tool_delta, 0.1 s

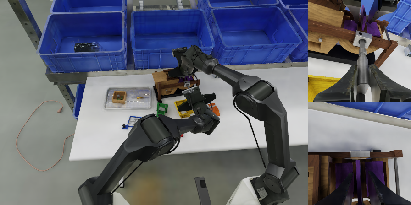R 144 603 656, 4 86 50, 96 -17 21, 17. L 170 624 548, -8 38 92, 93 -30 20, 15. Camera 733, 0 78 63, 100 0 0

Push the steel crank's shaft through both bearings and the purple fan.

R501500486500501500501 L505500511500500501485
